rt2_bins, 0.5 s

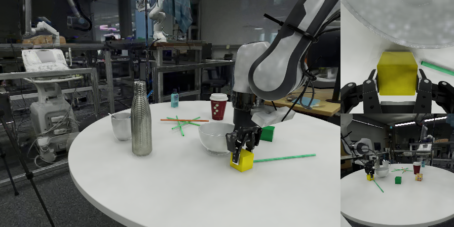R 494 101 28, -1 1 -100, -1 -100 -1, 51. Camera 77 622 363, 81 -51 -29, -53 -85 0

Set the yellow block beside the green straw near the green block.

0 128 128 128 128 128 128 225
